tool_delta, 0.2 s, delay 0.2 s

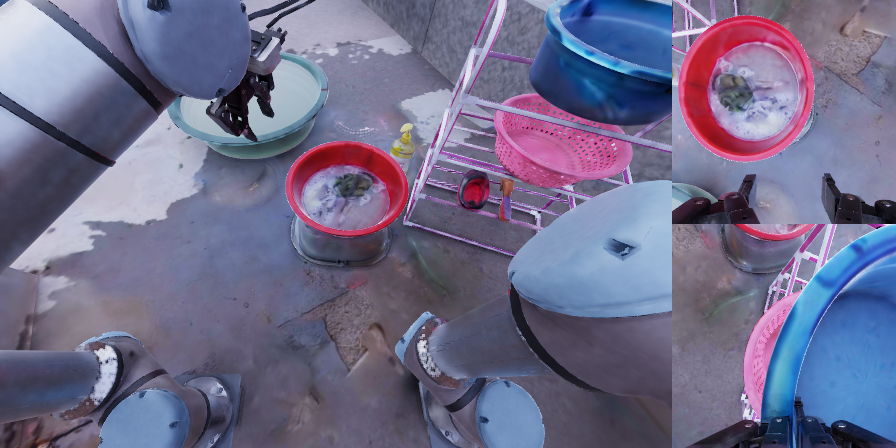R 565 236 408, 3 97 23, 11 -23 97, 6. L -143 319 406, 8 98 17, -44 19 -88, 57. Camera 907, 1 86 51, 100 -1 0

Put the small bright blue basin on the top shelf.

R502503518497501500534 L500500500
